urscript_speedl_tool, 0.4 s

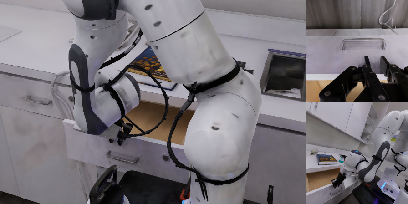R -117 802 1025, 10 96 25, -93 0 37, 27. Camera 736, 0 54 84, 100 0 0

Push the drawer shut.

speedl(in_tool([-0.121, 0.000, 0.040, 0.00, -0.12, -0.01]), a=5)
rq_move(178)
